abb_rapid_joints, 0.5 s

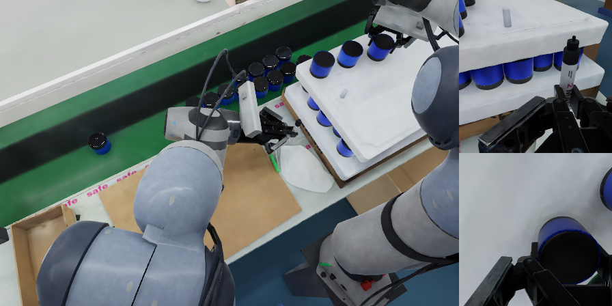R joints -21 6 -20 -117 3 124 13, 435 -673 235, 0 0 -100, 82 57 0, 60. L joints -64 32 21 -109 -101 113 -45, 346 -322 179, -35 -87 -35, -93 37 1, 13. Camera 74 23 970, 35 -19 -92, -48 -88 0
T_ROB_R: MoveAbsJ [-20.8,6.5,-20.0,-117.3,2.6,124.1,13.0], vmax, fine, tool0;
T_ROB_R: g_MoveTo 59.7;
T_ROB_L: MoveAbsJ [-63.9,32.4,20.6,-109.4,-101.0,113.2,-44.9], vmax, fine, tool0;
T_ROB_L: g_MoveTo 13.2;

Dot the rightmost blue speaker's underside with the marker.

T_ROB_R: MoveAbsJ [-19.5,-2.9,-18.2,-116.8,-1.5,114.3,18.0], vmax, fine, tool0;
T_ROB_R: g_MoveTo 19.4;
T_ROB_L: g_MoveTo 0.3;
